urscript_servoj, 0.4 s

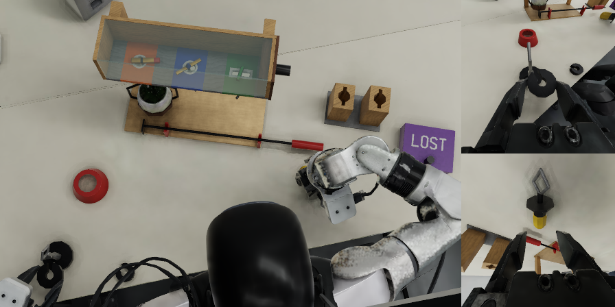R joints -54 -71 42 -25 -31 -53 74, 220 -144 63, 22 7 -97, -30 95 0, 46. L joints 54 70 13 25 -71 -40 -66, 104 346 63, 66 -48 -58, -58 -81 1, 44. Camera -5 42 1085, 27 -4 -96, -16 -99 0
servoj([-0.9385, -1.2398, 0.7353, -0.4332, -0.5397, -0.9260, 1.2950]) # right
rq_move(108) # right
servoj([0.9422, 1.2280, 0.2272, 0.4374, -1.2377, -0.7050, -1.1536]) # left
rq_move(115) # left

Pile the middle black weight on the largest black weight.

rq_move(110) # right
servoj([0.8947, 1.2759, 0.2151, 0.4296, -1.2400, -0.6518, -1.1205]) # left
rq_move(255) # left
